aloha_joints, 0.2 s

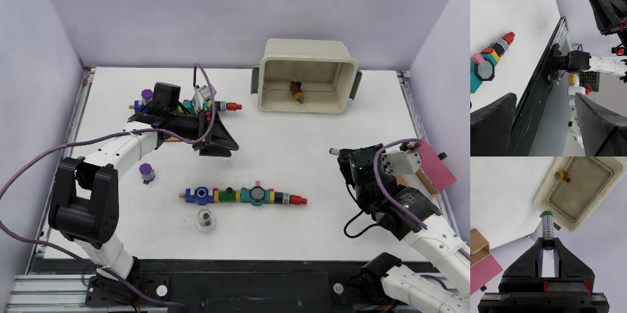R joints 32 45 43 -32 40 77, 267 -231 228, 88 -20 -43, 46 51 73, 15. L joints -16 96 67 -16 65 -32, 300 51 209, 3 -95 -31, -26 -31 92, 60. Camera -184 49 954, 52 -1 -85, -1 -100 1
[-0.281, 1.672, 1.161, -0.282, 1.130, -0.558, 0.63, 0.564, 0.793, 0.746, -0.560, 0.692, 1.349, 0.16]

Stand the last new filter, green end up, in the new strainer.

[-0.212, 1.652, 1.156, -0.254, 1.274, -0.701, 0.64, 0.695, 0.794, 0.698, -0.404, 0.786, 1.444, 0.00]
